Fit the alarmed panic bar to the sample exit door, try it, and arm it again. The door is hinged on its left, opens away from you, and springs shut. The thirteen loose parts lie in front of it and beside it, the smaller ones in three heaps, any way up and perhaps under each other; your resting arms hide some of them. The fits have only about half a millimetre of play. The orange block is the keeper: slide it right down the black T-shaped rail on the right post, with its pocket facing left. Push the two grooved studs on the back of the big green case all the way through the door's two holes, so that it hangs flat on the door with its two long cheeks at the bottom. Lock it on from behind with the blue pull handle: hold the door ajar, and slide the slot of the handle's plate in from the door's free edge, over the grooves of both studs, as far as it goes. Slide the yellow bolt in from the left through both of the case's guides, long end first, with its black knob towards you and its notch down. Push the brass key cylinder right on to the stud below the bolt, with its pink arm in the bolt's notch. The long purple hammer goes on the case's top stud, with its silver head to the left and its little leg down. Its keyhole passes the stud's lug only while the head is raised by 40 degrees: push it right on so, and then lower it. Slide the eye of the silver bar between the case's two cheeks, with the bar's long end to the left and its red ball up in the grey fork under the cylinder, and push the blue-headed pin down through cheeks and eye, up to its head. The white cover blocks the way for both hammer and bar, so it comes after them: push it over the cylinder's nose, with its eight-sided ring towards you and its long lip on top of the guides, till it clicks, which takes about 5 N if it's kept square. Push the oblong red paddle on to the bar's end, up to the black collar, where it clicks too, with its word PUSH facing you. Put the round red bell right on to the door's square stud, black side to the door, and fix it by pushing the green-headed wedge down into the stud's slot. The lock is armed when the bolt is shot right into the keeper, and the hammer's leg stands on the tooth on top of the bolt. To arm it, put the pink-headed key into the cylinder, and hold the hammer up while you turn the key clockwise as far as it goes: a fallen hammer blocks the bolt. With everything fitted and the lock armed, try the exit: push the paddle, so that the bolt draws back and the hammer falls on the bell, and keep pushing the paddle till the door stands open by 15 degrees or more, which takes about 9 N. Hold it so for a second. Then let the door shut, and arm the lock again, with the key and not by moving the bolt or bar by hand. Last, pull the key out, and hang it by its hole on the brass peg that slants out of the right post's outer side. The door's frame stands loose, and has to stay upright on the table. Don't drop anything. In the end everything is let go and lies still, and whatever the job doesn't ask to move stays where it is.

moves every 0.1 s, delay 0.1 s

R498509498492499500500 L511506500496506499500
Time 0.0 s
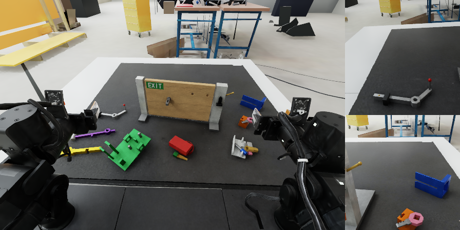C541 R577574342508510599600498492091 L430569347493503600599508507090

R496519495485498500500 L522511500493513499500
R491520487471495500500 L548520496485526498500
R487511480463492500500 L569524492479538496500
R483495475457490499500 L584523481473546494500
R480491471453488499500 L587517471471548492500
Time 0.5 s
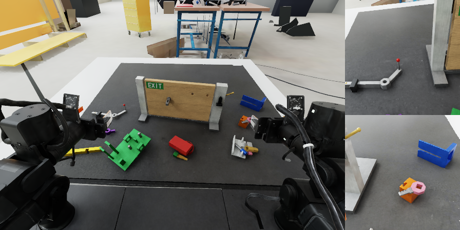C541 R575579340505538592600497496091 L443577347518520596598507481090

R479487474456487499500 L582512462472546491500
R482483477460488499500 L576510457472543491500
R485483484469491499500 L560506460476535493500
R487482490478492500500 L548501465480528494500
R491485495488494500500 L531494477488518495500
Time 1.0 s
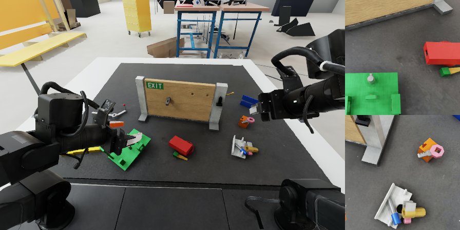C541 R569569337495576564599497510091 L471587334563549561574487434090

R494486499495496500500 L519490487493511496500
R495490499498497500500 L511488494497505496500
R495491498 L508488496498503496500
R497493497 L506488497499503497500
R497493497 L505488498499502497500
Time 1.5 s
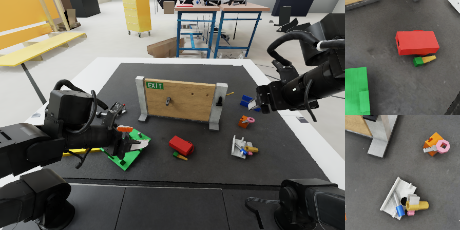C541 R568567337494581558599498513091 L477587330569553550567480428090

R498492497 L505488498500502497500
R498492498 L504490499500501497500
R498494498 L503496498
R498497498 L502498498
R498499498 L501498499
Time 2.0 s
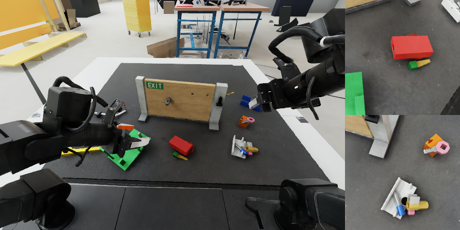C541 R567565337493581558599498514091 L478585330571551548565478427090

L500498500
L500498501
L500498501
hold
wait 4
R499501506500491497464
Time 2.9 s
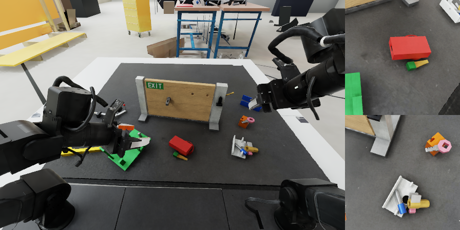C541 R567565337493581558599498515091 L478585329571551548565478427090

R497501511500483495464
R500508527498470491481
R505515541496459487500
R515526554496452488500
R521533560498447490500
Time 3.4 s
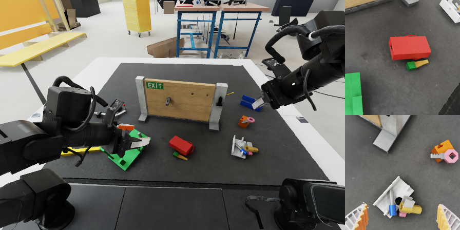C541 R568569344485587548591493541055 L478585329571551548565478427090

R529540558503449495500
R533542553507451499500
R535545543509459503500
R535547535509465505500
R529541523508474506500
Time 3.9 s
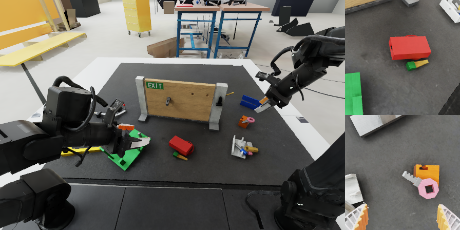C541 R584590366465589528555495584055 L478585329571551548565478427090

R524535516506481506500
R515523507503489505500
R508516502501495505500
R502509499500498505500
R500507497499500504500
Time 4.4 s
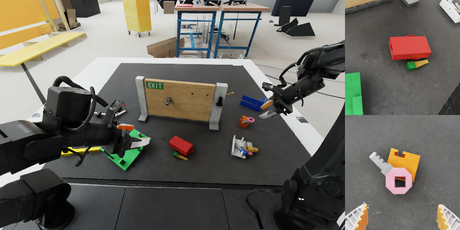C541 R592599371459587527542492590055 L478585329571551548565478427090

R500506497498501504500
R499507497498501504500
R499507496498501504500
R499507496498501504500
R499506496498501504500
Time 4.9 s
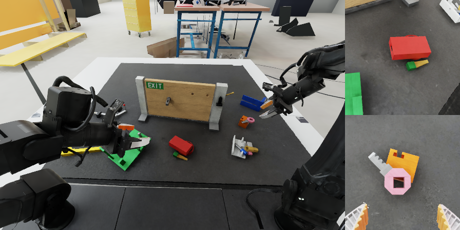C541 R592599372458586527541491591055 L478585329571551548565478427090

R499505497498501503500
R498503497
R498502497
R498501497
R499501497
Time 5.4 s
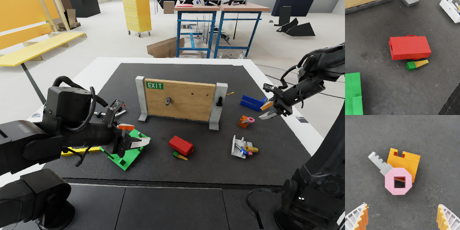C541 R592600371456586527542493590055 L478585330571551548565478427090

R499501497
R499501497
R499501497
R499501497
R499501497
R499501497
R499501497
R496504498496500500500
R493506500495501500500
R490510504494500499500
R489512508495500499500
R489514511497500498500
R493513513500500497500
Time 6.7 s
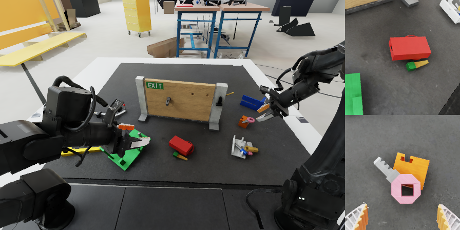C541 R588604371453586521542500591055 L478585330571551548565478427090

R496513514502501496500
R496515513502501496500
R495517510501501496500
R495517508500500497500
R497513506500500497500
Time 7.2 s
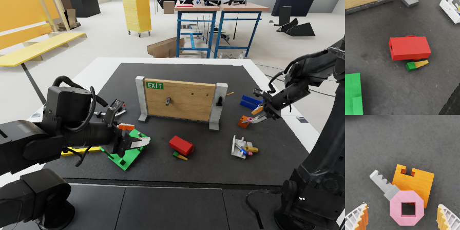C541 R585608373453586521542500591055 L478585330571551548565478427090

R498510505500500497500
R499507504500500496500
R500506505501500496500
R501505505501500496500
R501505505501500497500
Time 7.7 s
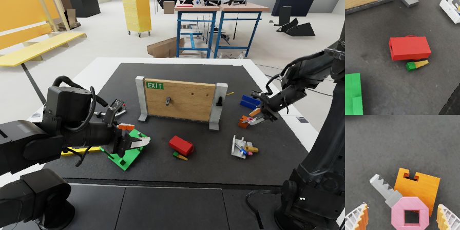C541 R584610373453586520542502591055 L478585330571551548565478427090

R501504505501500497500
R501504505501500497500
R501504505501500497500
R501503503
R501502501
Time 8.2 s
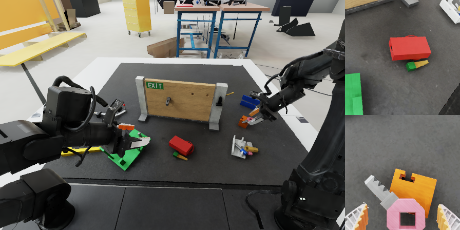C541 R584611374455587521541500591055 L478584330571551548565478427090

hold
hold
hold
hold
R500500500500500500460
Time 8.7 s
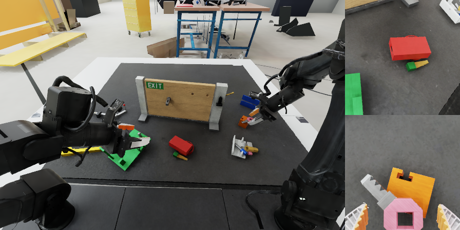C541 R585611374456587521542499591055 L478584330571551548565478427090

R500500500500500500460
R500500500500500500479
R500500500500500500486
R500500500500500500486
R500500500500500500486
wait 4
R498496496498500501490
R497492493496500502490
R497482493496501501490
R498471493495502501490
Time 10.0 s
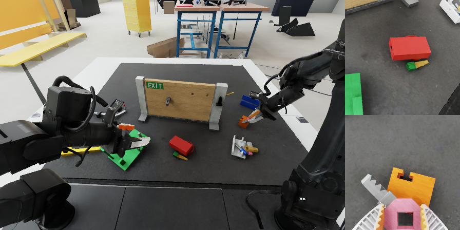C541 R584611374455587520542500591029 L478584330571551548565478427090

R505466500497508498490
R512462509500515495490
R522468513500530491490
R531474515500542489490
R535482512501553488490
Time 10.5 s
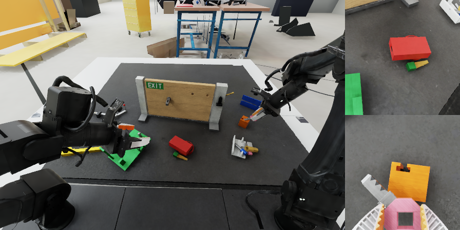C541 R588606374464591523561504579029 L478584330571551548565478427090

R537489507501559490490
R537489504505562492490
R539484506509563493490
R538479507514562494490
R539475507517561494490
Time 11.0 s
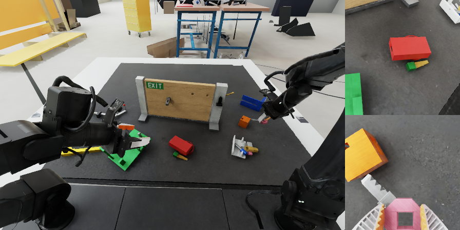C541 R596608369490595531596501527029 L478584330571551548565478427090

R535475506519556495490
R533474504521552496490
R527476507520540496490
R523477510520531496490
R519487515518519494490
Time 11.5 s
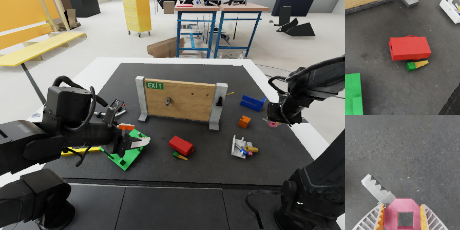C541 R604608364514591539595499468029 L478584330571551548565478427090

R515496517515510494490
R512506516512505494490
R511513516510502494490
R510517511506502495490
R509515508505502496490
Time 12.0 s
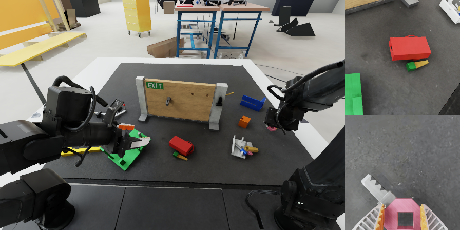C541 R605616364519588543591501458029 L478584330571551548565478427090

R510505510505502495490
R509501510505502495490
R508501507503502496490
R506503503502502497490
R505502501
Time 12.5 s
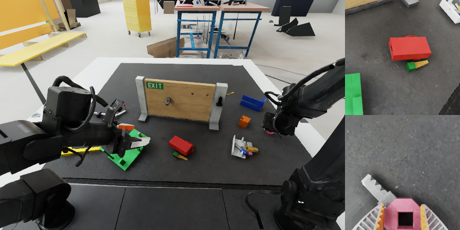C541 R605620365520587545591501458029 L478584330571551548565478427090

R505502500
R504503499
R504502499
R504503499
R504502499
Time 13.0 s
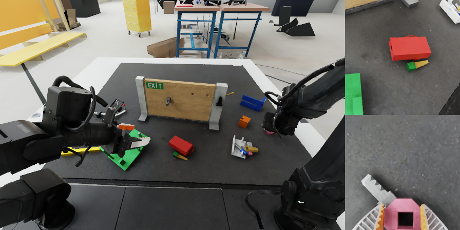C541 R606620366520587545591501458029 L478584330571551548565478427090

R504503499
R503503498
R502503497
R501503496
R501503496
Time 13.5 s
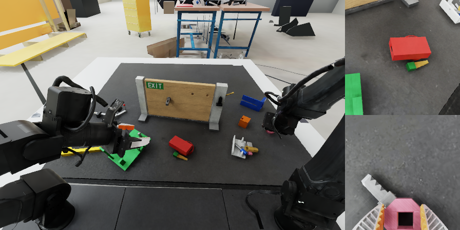C541 R606620366522586546590500457029 L478584330571551548565478427090

R501503496
R501503496
R500501498499500500517
R500500500500500500517
R500499500500500500514
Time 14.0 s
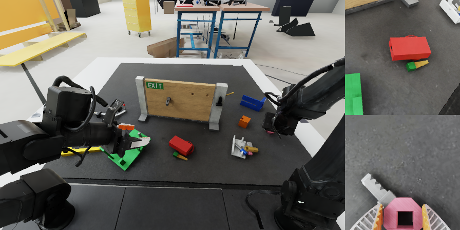C541 R607620366522586546590500457038 L478584330571551548565478427090

R499497502
R499497502
R498497502
R498497502
R498497502
R498497502
R498497502
R499497502
R499497502
R499497502
R499497502
R500497502
R497496497499499501500
R494494491497499502500
R492485484496500502500
R491476479496501501500
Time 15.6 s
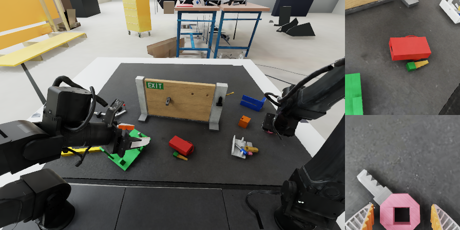C541 R606621364522587543590499456045 L478584330571551548565478427090

R493467485501505497500
R495464492505509494500
R483471501509515489500
R473476508513520486500
R456481512517521486500
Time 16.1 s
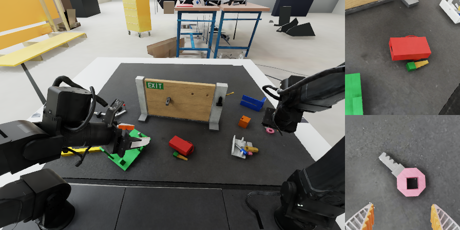C541 R599611361526586543588497453045 L478584330571551548565478427090

R452479517523522487500
R459481520525520490500
R467488520524519494500
R483496514517514497500
R491497512511509498500
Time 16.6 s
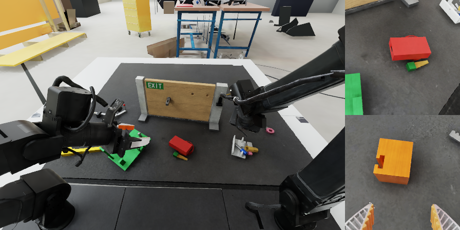C541 R575611364539577551583495444045 L478584330571551548565478427090

R499490512510506498500
R502489512509505498500
R503488513509504498500
R503488513509504498500
R503488513508503498500
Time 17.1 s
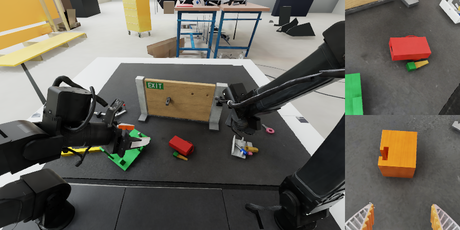C541 R573612364541576551580496441045 L478584330571551548565478427090

R503489512508503498500
R502490511507502498500
R501492509505502498500
R500495506503501499500
R500497504
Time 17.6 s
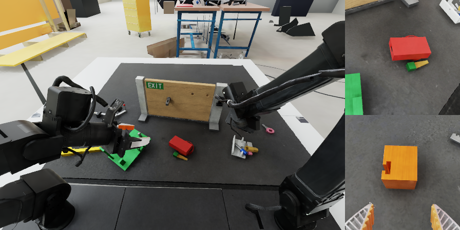C541 R574610366544572554579498439045 L478584330571551548565478427090

R500498502
hold
hold
hold
hold
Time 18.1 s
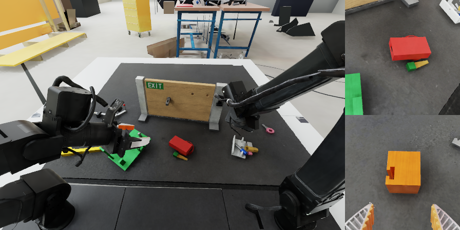C541 R574609367544571555579499438045 L478584330571551548565478427090

hold
R502501502501502500513
R505502506502504500512
R507505511502504500506
R507507514503504500500
R509509514503503500500
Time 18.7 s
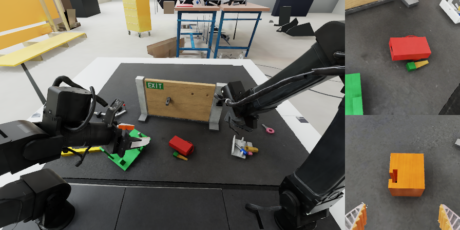C541 R574610369545570555578499437057 L478584330571551548565478427090

R510509514503502500500
R510510512
R510509512
R508509510500499500500
R507509508
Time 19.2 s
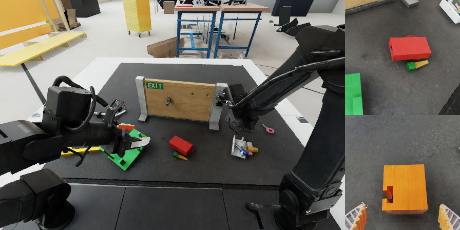C541 R578615373548569554575500434057 L478584330571551548565478427090

R504508505499499500500
R502508502498498500500
R501506501
R501504501
R501503501
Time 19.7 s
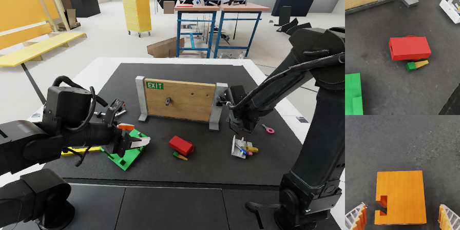C541 R580617374549569553575499433057 L478584330571551548565478427090

R500503501
R500504501
R499504501
R499503501
hold
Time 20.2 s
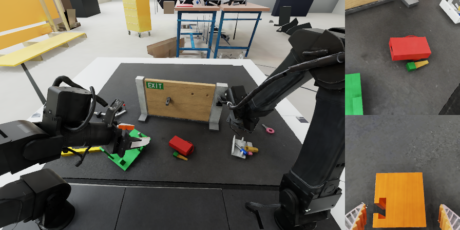C541 R580617374548570553575498434057 L478584330571551548565478427090

hold
hold
hold
R500500500500501500461
R500500500500501500461
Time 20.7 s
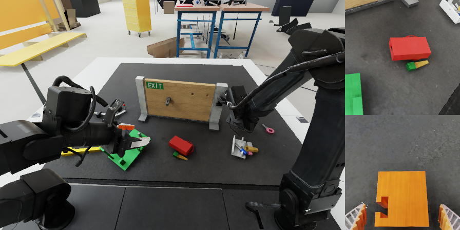C541 R580617374547570553576499435039 L478584330571551548565478427090

R500500499500501500479
R501500499500501500485
R501500498500501500485
R501500498500500500485
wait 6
R501499494497500500490 L501500491491505499469
R502498490495500499490 L502499482482509497469
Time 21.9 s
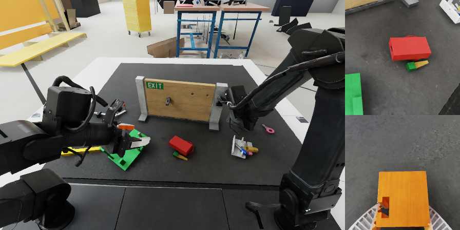C541 R580617374547570554576499435034 L478584330572551548565478427083

R501488490494500499490 L500478484468511491484
R500478489493499499490 L497458488458511486500
R493467493495493499490 L495439501456508482500
R485458501499486499490 L496432504457507480500
R471455495501472496490 L497443505465506483500
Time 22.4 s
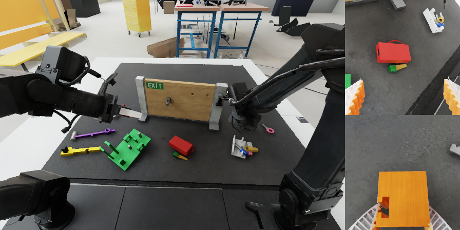C541 R580613371547573550577495437034 L475569337578556530560449439060

R459457485501460493490 L497453505472504486500
R451467467500452490490 L498470501483503490500
R450475458501448488490 L499481502490502492500
R456483461503453488490 L500492495492502494500
R460486467505457490490 L501496493493502495500
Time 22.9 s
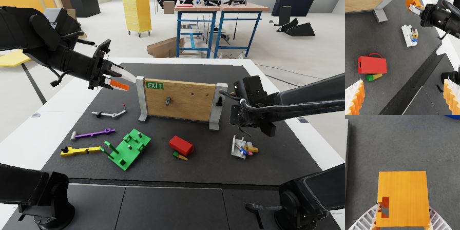C541 R567599361523568569597490478034 L473553346583552520554433449060

R458489481505461493490 L501498491493502495500
R455489490505462496490 L501498491494502496500
R439484500505456498490 L501498491494502496500
R426477506506449499490 L501498491494502496500
R414467508511443501490 L501499492495502496500
